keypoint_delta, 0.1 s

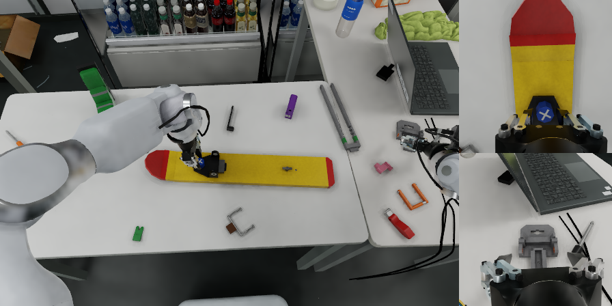R 595 843 494, 18 71 68, 97 0 -26, 90. L -93 854 418, 19 98 -2, 7 0 100, 37. Camera 896, 0 88 47, 100 0 0

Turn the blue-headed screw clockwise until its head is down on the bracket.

R500500500500500500500500500 L500498496491501512509501503
